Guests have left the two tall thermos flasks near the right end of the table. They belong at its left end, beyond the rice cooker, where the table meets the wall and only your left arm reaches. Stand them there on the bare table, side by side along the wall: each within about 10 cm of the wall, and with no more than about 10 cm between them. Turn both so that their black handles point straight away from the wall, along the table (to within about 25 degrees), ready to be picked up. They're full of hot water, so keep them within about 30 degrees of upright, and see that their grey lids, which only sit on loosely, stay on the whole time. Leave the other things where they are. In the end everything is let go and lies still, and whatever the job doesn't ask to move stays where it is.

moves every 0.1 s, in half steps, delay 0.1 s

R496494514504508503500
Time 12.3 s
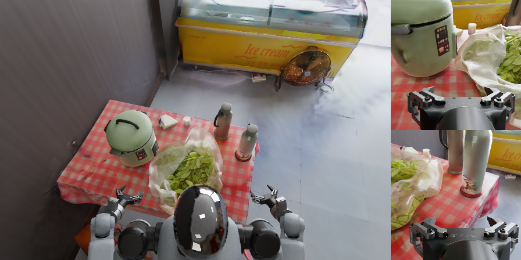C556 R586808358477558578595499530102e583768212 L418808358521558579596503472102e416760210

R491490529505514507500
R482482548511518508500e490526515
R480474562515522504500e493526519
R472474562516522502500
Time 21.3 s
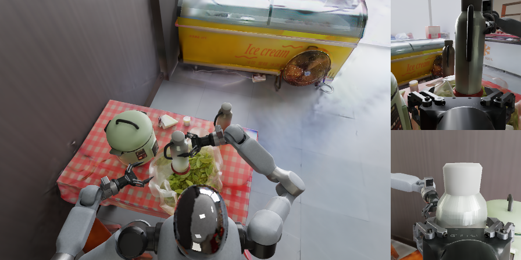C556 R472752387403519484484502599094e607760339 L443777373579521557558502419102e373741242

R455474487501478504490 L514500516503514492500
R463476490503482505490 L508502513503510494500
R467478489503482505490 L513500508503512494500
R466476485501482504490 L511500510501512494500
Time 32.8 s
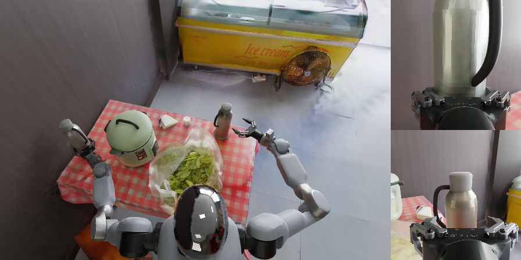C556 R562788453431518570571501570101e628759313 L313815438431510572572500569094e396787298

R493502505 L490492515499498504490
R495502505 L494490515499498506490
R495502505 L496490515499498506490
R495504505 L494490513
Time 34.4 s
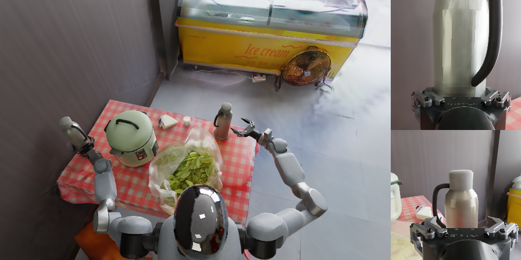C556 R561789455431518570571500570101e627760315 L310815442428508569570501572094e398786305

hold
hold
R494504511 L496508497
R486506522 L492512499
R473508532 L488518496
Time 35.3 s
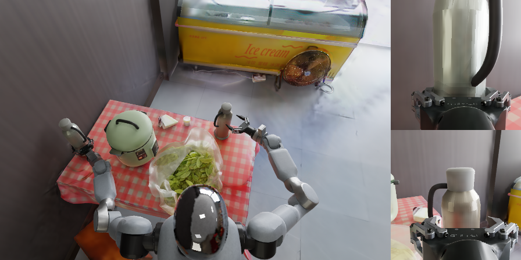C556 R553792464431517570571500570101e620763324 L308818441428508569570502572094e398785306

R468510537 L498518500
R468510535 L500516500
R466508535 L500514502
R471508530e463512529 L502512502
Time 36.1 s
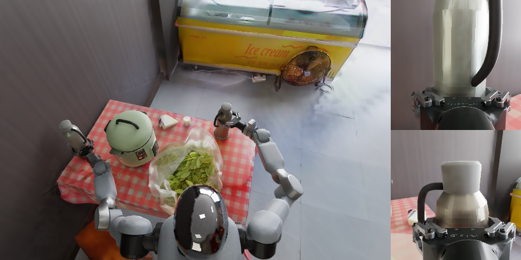C556 R543795475431518570571500570096e608766335 L307820441428507569570501572096e398785308

R502498500500500500460 L505530495494500497500
R502498500500500500460 L505536491492500497500
L505538491495500495500
L503528492
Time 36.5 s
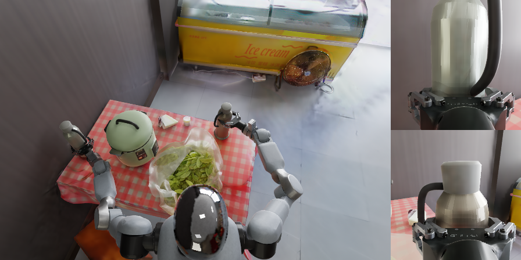C556 R543795475431517570571500570096e608766335 L307819442428506569570501572101e398785308

R498484498 L512514486
R497468495 L522502477
R493440493 L540490464
R489412494 L551482457
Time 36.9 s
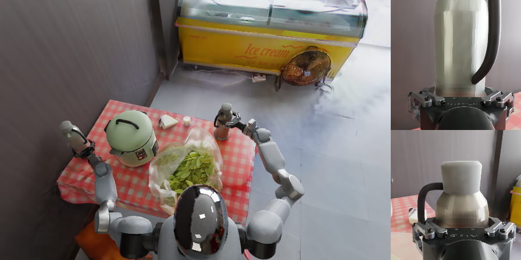C556 R543795474431521570571501570096e609765334 L310822437428508569569502572101e398787303

R486392498505498505490 L555480458
R484382498507496505490 L555476458
R485380496509496505490 L555474456502504500500
R485388496507498505490 L553476456500506500500
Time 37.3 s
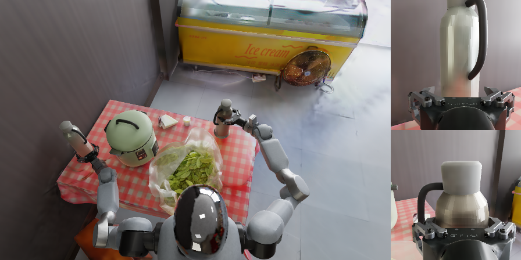C556 R541782471430522568570502571096e613762333 L320819428428508569570502572101e398790288

R480392489507496505490e508492499 L550472455500510500500
R475390482508494503490e506494499 L548466453502512498500e501498419
R473394480507494505490 L544464452502512500500e502494421
R468408475508494503490 L546462455502516500500
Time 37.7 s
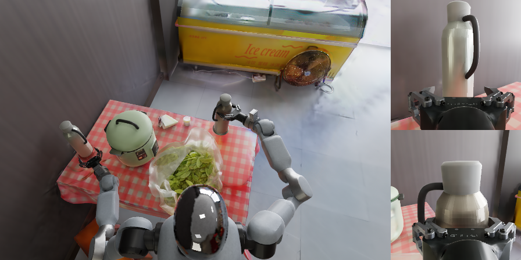C556 R537769468429521567569502573096e615760332 L329814418433509574574502567101e398790272

R464412472508494503490 L544460454500520500500
R463416468507492505490 L540458454500518500500
R461422466507492505490 L542456454502518500500
R461432464507492505490 L544460452502520500500
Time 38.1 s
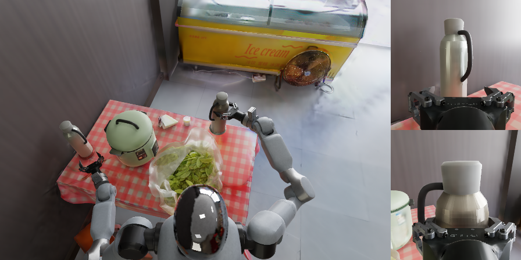C556 R531759462426521564566502576096e617759331 L337808408442509581582501558101e396785256

R460438461507492505490 L538458453502520500500
R456446459505492505490 L540458454500520500500
R454456456506490503490 L544458454500520500500
R456458457506490503490 L544460454500520500500e510464435
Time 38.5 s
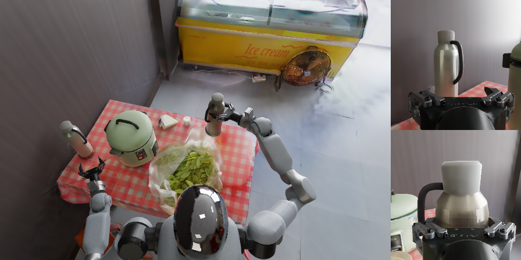C556 R523754455423520560562502579096e618758330 L345801399455509589589501545101e394776242

R456464457505490505490 L546462455502520500500e516466438
R455468454503492505490 L546464455500520500500
R455470454503492505490 L545466456500518500500
R455468454506490503490 L549466459500518500500
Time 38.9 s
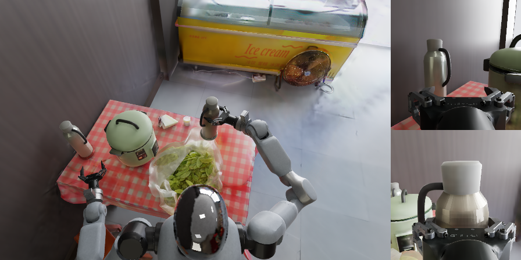C556 R515753446419521556557502582096e618759329 L355794390468509594595501532101e397768229

R455470454506490503490 L553468458500520500500
R454474456505490505490 L553466460502520500500
R453476454503490505490 L554470464502520500500
R453476452503490505490e506492501 L558474465500520500500
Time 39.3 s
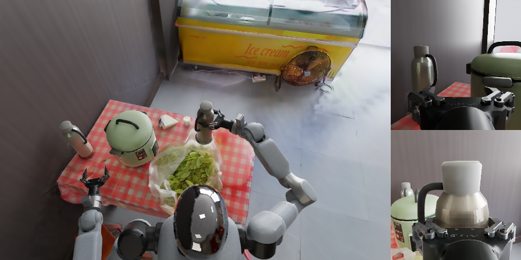C556 R507752438416520551552501585096e618760328 L365788381482508598598501518101e399760220

R451472452503490505490e506490503 L556474466500518500500
R451472452506490503490 L561476471500520500500
R454470456506492503490 L567478474500520500500
R453472454505490505490 L565480476500520500500
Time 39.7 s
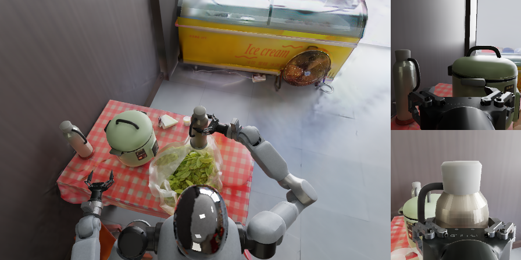C556 R499752430414520546548501588096e619760328 L378783375496508600600501504101e402752213

R449474452503490505490 L568482482500520500500
R449474452503490505490e497494508 L569484486500520500500e508486489
R449474452503490505490e498490510 L571484489500522500500e507490491
R451474452503488505490 L570488491500522500500
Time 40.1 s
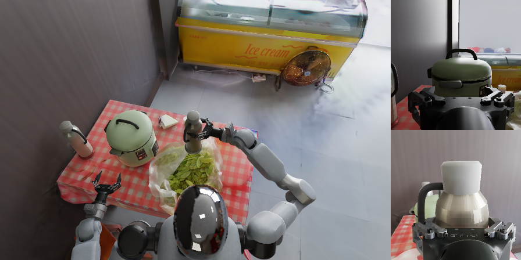C556 R490752421411520541542502591096e618760328 L392780371511508599599501489101e403748210

R453472454505490505490 L572490495500522500500
R451470452505490505490 L571490497500522500500
R449472450503490505490 L573492499500522500500
R451478450503490505490 L576494504500522500500
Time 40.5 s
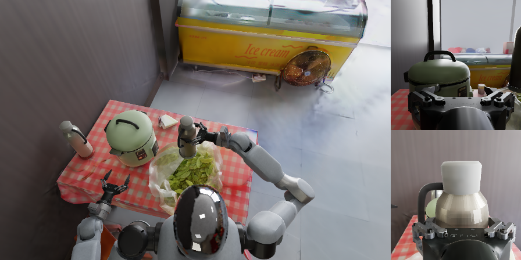C556 R482752413409520536537501593096e617760330 L406778370525508596597501474101e402746211

R451476452503490505490e494492515 L576494504500522500500
R449476450503490505490e493488517 L574494506500524500500
R451472452503490505490 L576496506500524500500
R451472452503490505490 L572496507500522500500
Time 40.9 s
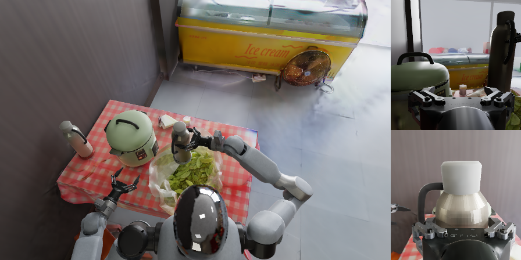C556 R474752404407520531532502595096e615760332 L421777371540508591591501459101e396746215

R451474450503488505490 L574496506500522500500
R449474450503488505490 L576496508500524500500
R453474452503490505490 L574496506500522500500
R456474457505492505490e491486521 L566496506500520500500e474516534
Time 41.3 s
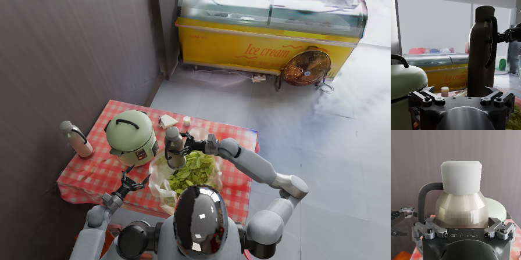C556 R465752395405521525526502597096e612761335 L435776373554508584584502445101e389747221

R463476464505492505490e495480519 L556498505498518500500e479516531
R470476469503492505490 L544498503500514500500
R475476476501494504490 L536498502500510500500
R479474479503496507490 L530500501500508500500
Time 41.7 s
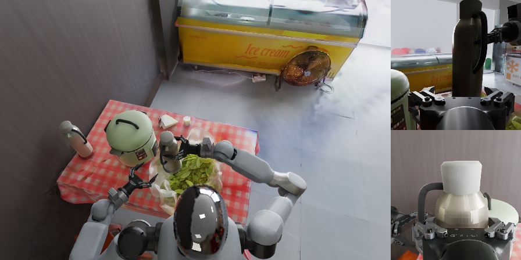C556 R460752390404520521522502598096e611759337 L445775374563508577577502437101e385749227

R483474481503496507490 L524498502500508500500
R486476486503498505490e502478512 L514500502
R488478488e504472515 L512502502
R490476488503496505490 L512502500498504500500
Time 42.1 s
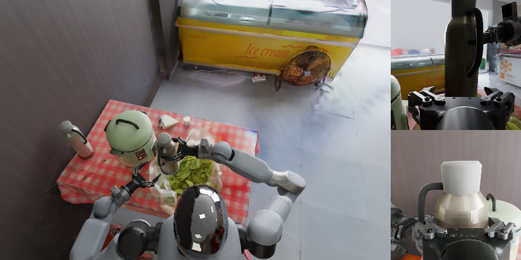C556 R457752387404520520521502598096e610758339 L450775374566508574575502433101e383749230

R491476491503498505490 L514500500
R491476493 L512498500500504500500
R489476490503498505490 L512500500
R488476488501496504490e500482512 L512500500500504498500
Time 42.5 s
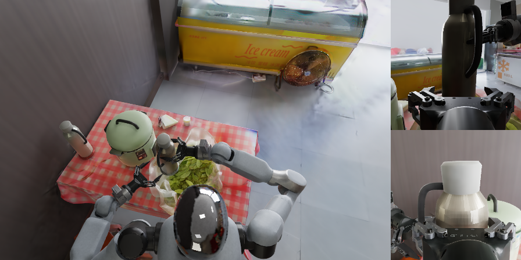C556 R456752386404520520520501598096e610756339 L452775374568508573573502432101e382749232

R489476490501496504490e500482510 L508500501
R495476495503498505490
R498478502503500505490
R498478500503500505490
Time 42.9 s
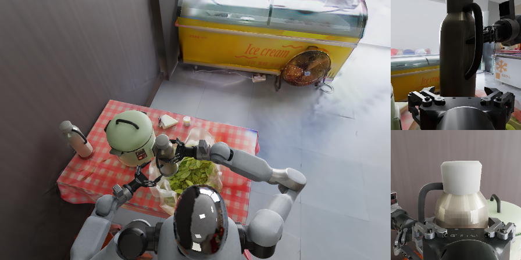C556 R455751385404520518519502598096e610755341 L453774374569508572572502431101e381750233

R498478500503500505490
R498478500503500505490
R498482500
R498486500
R500492500
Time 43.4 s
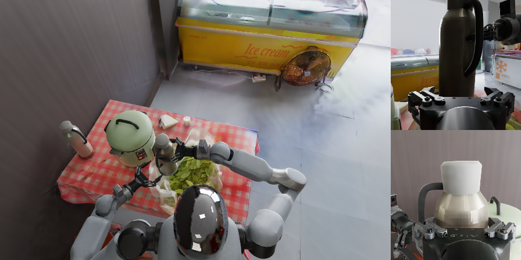C556 R455749385404519518519501598096e610755341 L453775374569508572572501431101e381750233

R498496498
hold
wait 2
L508502513
L514504526
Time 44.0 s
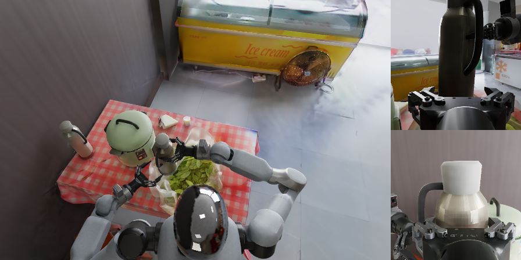C556 R455749385403518518519501598096e610754341 L453775375569508572572501430101e380750234

L523504534
L529506537
L531504533
L528504529
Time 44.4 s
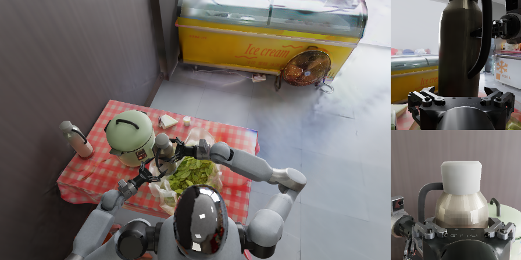C556 R455749385403518518519501598096e610755341 L458775381569507572572501431101e376752242

L521504521
L516504517
L512504514
L512504514
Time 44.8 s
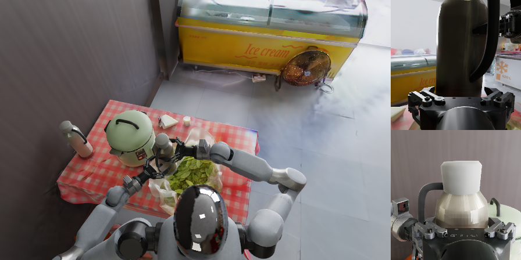C556 R455749385403518518519501598096e610755341 L463776386569507572572501430101e374753249

L508504511
L507502509
L507502509
L509502509
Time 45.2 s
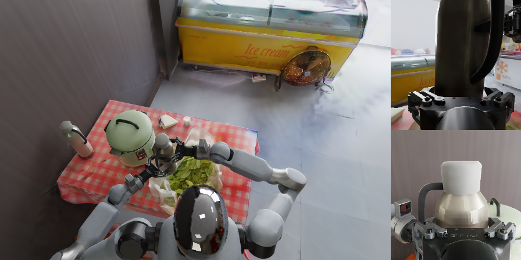C556 R455749385403518518519501598096e610755341 L465776388569507572572501430101e373754252

L507504509
L503502505500500502460
L500502502500500502460
L500500500500500502460
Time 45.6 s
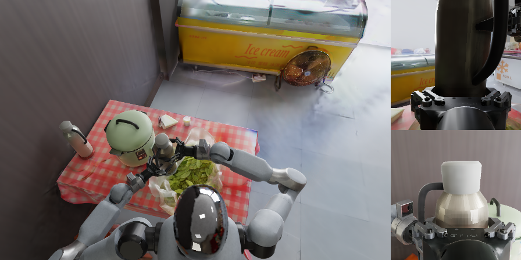C556 R455749385403518518519501598096e610755341 L466776389569508572572501430095e373755254

L500500500500500500460
L500500500500500500460
hold
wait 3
R500500500500500500514
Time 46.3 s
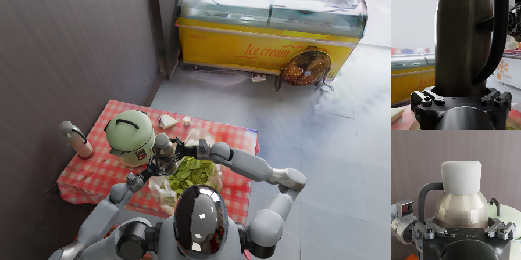C556 R455749385403518518519501598096e610754341 L466776389569508572572501430095e372755254

R500500500500500500506
R500500500500500500506
R504524501 L502484502
R504524501 L504480503
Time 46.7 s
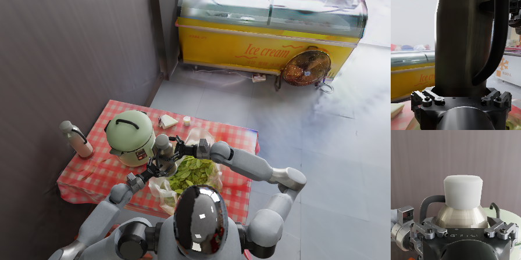C556 R454746385403516518519500598101e610754341 L465779389569510572572500430095e372755254

R504516503 L504484503
R503510505 L502488500
R516504500 L500494500
R531498497
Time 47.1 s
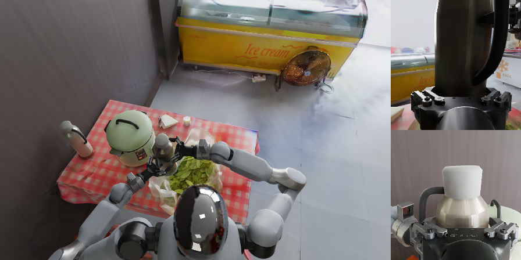C556 R455748384403518518519501598101e611754340 L466777389569509572572501430095e372755254

R552490490 L479500503
R565486486 L457500505
R563488488 L446504510500496502490
R548490489 L438508496500486502490
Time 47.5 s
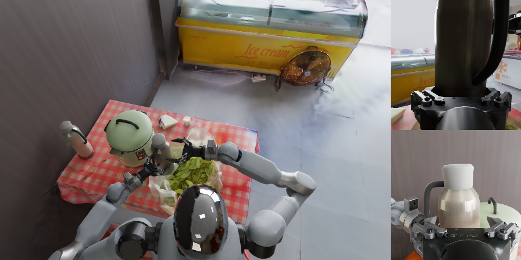C556 R465747383403518518519501598101e618752334 L461776389570508571572501430095e373754251

R540490490 L435504478500482500490
R538490492 L436502472500482500490
R533492493 L440498468500480500490
R528492492 L439500466500478502490
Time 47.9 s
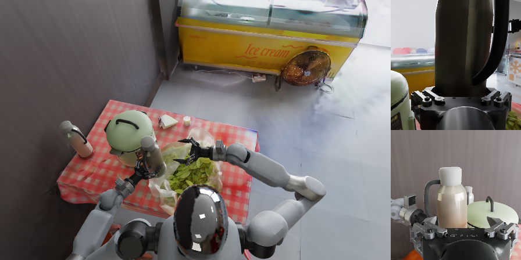C556 R474745381403518518519500598101e625749328 L448777386560508580580501440095e379753239

R523492494 L441502464500478502490
R525492494 L438500468500478500490
R527494494 L436502468500478500490
R525494494 L438504470500478502490
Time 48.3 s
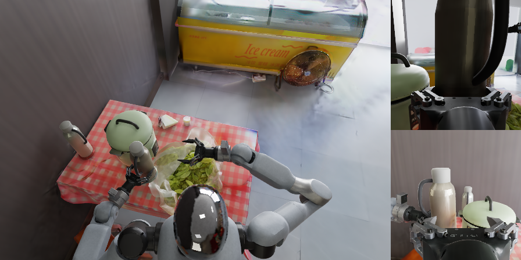C556 R479744380403518518519500598101e629747323 L435777379546508588589501454095e389751224

R523494494 L437506474500478502490e554494450
R525492494 L435504476500480500490e553498456
R525494494 L435504476500480500490
R525494494 L432510481500480500490
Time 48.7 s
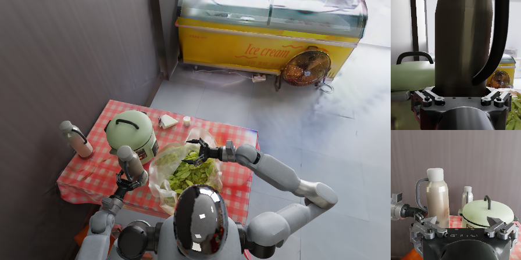C556 R484743379403518518519500598101e632744319 L421778374532508594595501468095e400750214

R523494494 L428514485498480500490
R523492495 L429514487498480500490
R513494496 L426516494498480500490
R505498497 L427518501500480500490
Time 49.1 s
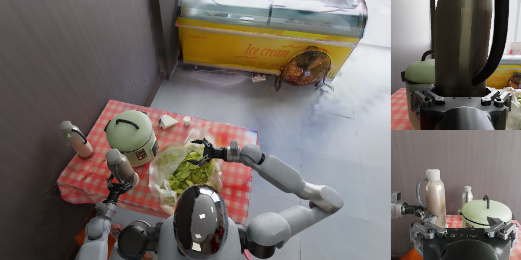C556 R488742379403518519519500598101e634742315 L408779372519508598598501481095e406749210

R499498496 L425518502500480502490
L428522507498482502490
L427522511498482502490
L429522513500482500490e504532515
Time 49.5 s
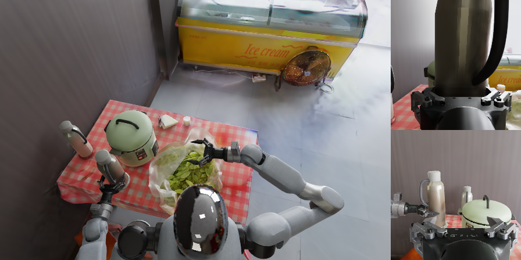C556 R489742378403518518519500598101e635742315 L393782373505508600600501495095e407752210

L431524515500482500490e503536517
L430528517498480500490
L432528518498482500490
L436528520498482502490
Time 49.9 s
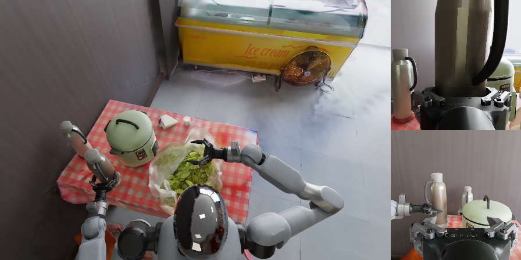C556 R489742378403518518519501598101e635742315 L379785376491508599600501509095e407759214

L434528522498482502490
L436528522498482500490
L435526524498482500490
L435528524498482502490
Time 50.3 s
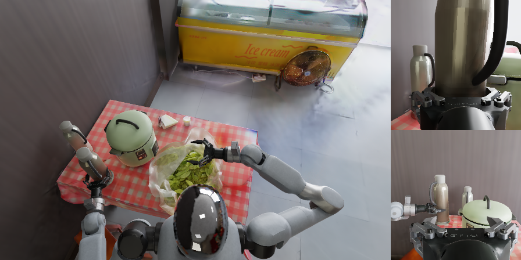C556 R489742378403518518519501598101e635742315 L366790380478508597597500522095e406765219

L437526525498484502490
L437528525498484502490
L435526526498482502490
L435526526498482502490
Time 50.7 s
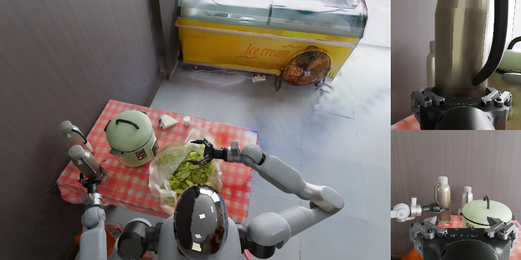C556 R489742378403518518519501598101e635742315 L353794385465508593594500535095e403772226

L437524527498484502490
L435526526498482502490
L435524524498482502490e496536550
L435524526498484502490
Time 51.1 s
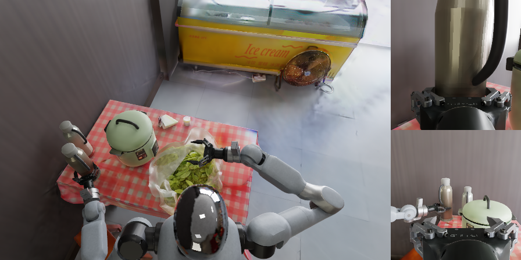C556 R489742378403518518519501598101e635742315 L340799390453508588588500547095e401778236

L433524526498482502490
L433524524497482504490
L435522526497482504490
L431520528497482504490
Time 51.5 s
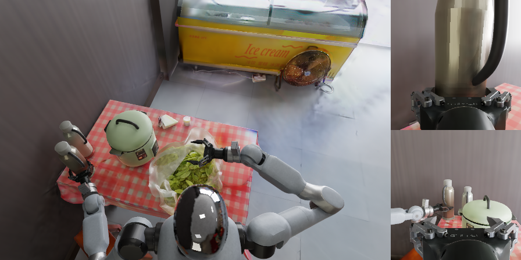C556 R489742378403518518519501598101e635742315 L327803395442509581581500558095e401784246

L433518526498484502490
L433520526498484502490
L431522526497482504490
L433520526497482504490
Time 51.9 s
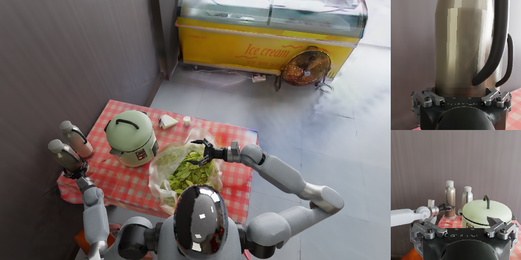C556 R489742378403518518519501598101e635742315 L314808399433509573573499568095e399788259

L433522524497482504490
L437522525497484504490
L446522520497486504490
L464512513497492504490
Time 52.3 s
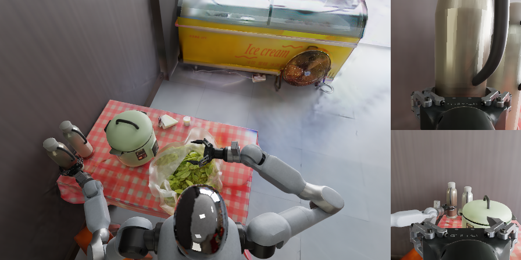C556 R489742378403518518519501598101e635742315 L302813404424509564565499576095e398790272

L476514508
L483516507497498506490
L485518508e504504525
L489512506
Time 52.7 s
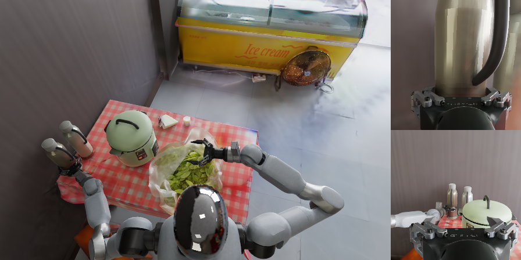C556 R489742378403518518519501598101e635742315 L298817406422509562562500579095e398791278

L491508503
L491504503
L495504505
L497506506
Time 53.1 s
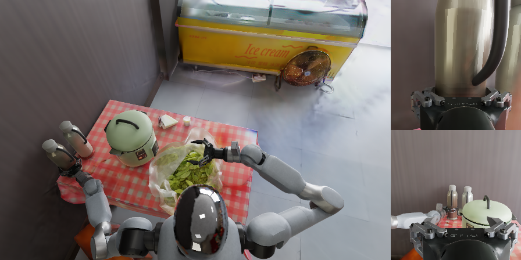C556 R489742378403518518519501598101e635742315 L296821406421509561561500579095e400792280

L499500504
L499500504
L499500506
L499502506
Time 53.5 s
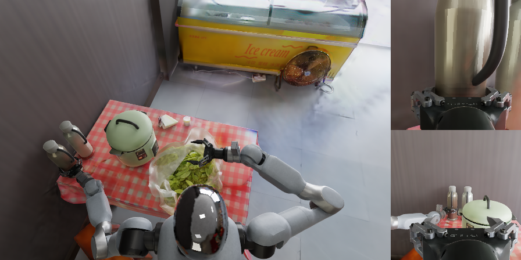C556 R489742378403518518519501598101e635742315 L296822406421509561561500579095e400792281

L499502504
hold
hold
hold
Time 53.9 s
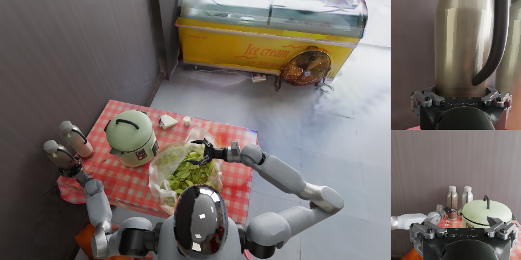C556 R489742378403518518519501598101e635742315 L296822406421509561561500579095e400792281

hold
hold
hold
L498500500500500500514
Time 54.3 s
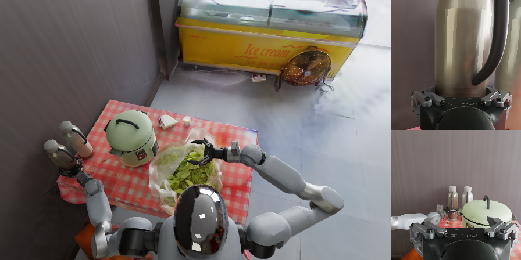C556 R489742378403518518519501598101e635742315 L296823406422508562562501579095e400792281

L498500500500500500508
L498500500500500500507
L503516496
L505520495
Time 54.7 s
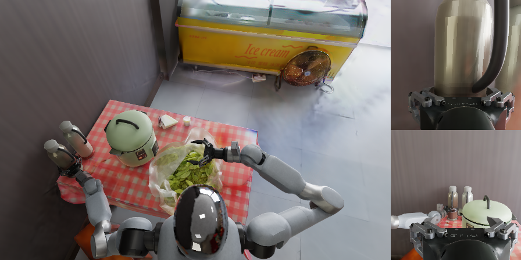C556 R489742378403518518519501598101e635742315 L296820407422507562562501578101e399791281

L503514496
L500508498
L512502490
L525500480
